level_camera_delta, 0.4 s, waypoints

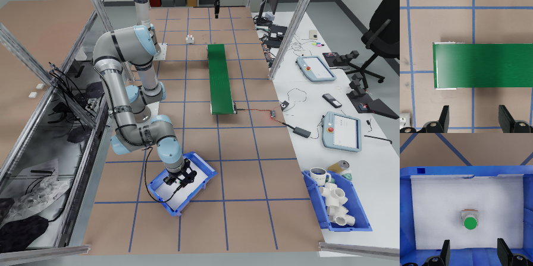R -108 825 240, 0 100 1, -70 1 -72, 59. L 111 651 1375, 0 100 0, 1 0 -100, 61. Camera 1013, -1 86 51, 100 1 0

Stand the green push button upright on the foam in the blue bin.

done
